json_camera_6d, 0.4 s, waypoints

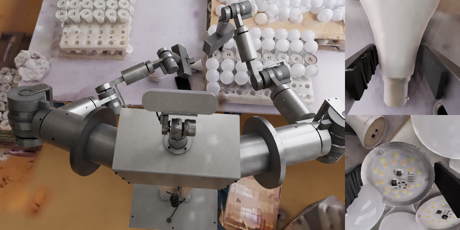R 224 -323 1435, -1 36 93, 75 -61 24, 70. L 116 -271 1537, 54 7 84, 20 96 -22, 41. Camera 1370, 0 -35 -94
{"right": {"position": [0.224, -0.323, 1.435], "rotation": [-0.658, -0.703, 0.269, 0.753, -0.612, 0.243], "gripper": 0.070}, "left": {"position": [0.116, -0.271, 1.537], "rotation": [0.818, -0.287, -0.499, 0.204, 0.955, -0.215], "gripper": 0.041}}

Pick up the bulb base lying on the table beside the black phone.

{"right": {"position": [0.223, -0.325, 1.425], "rotation": [-0.659, -0.702, 0.269, 0.752, -0.613, 0.243], "gripper": 0.072}, "left": {"position": [0.112, -0.273, 1.527], "rotation": [0.817, -0.288, -0.500, 0.204, 0.955, -0.215], "gripper": 0.000}}
